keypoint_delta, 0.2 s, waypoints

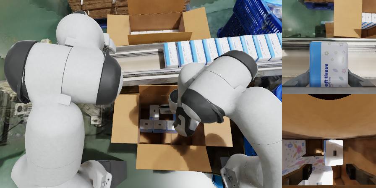R 186 1071 278, 16 99 -1, 99 -16 -3, 68. L -243 831 515, 5 100 -1, 100 -5 5, 48. Camera 906, -3 94 35, 100 3 0

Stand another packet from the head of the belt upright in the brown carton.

R494463494505500499496501500 L500481499495500501504500501
